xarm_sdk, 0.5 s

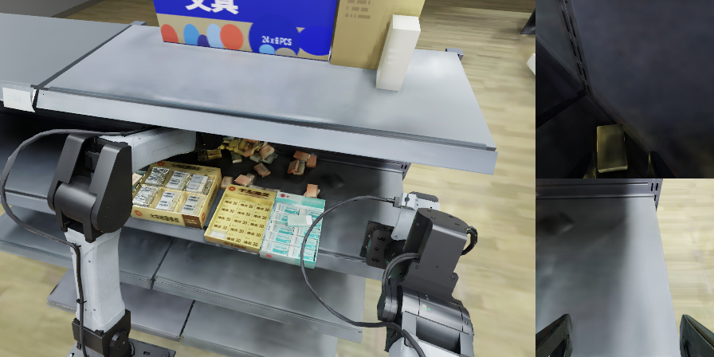R 277 -255 95, 86 -3 -52, -4 -100 0, 70. L 526 276 53, 60 66 -45, 75 -66 2, 32. Camera -76 -99 557, 68 16 -72, 23 -97 0
right.set_servo_cartesian([276.6, -255.3, 94.7, -180.0, -59.0, -2.2])
right.set_gripper_position(603)
left.set_servo_cartesian([526.4, 275.8, 52.8, 177.6, -63.2, 50.6])
left.set_gripper_position(281)

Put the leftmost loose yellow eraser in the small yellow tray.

right.set_servo_cartesian([276.6, -255.2, 94.8, -180.0, -59.0, -2.2])
right.set_gripper_position(607)
left.set_servo_cartesian([522.9, 278.4, 34.9, 180.5, -59.5, 51.0])
left.set_gripper_position(283)
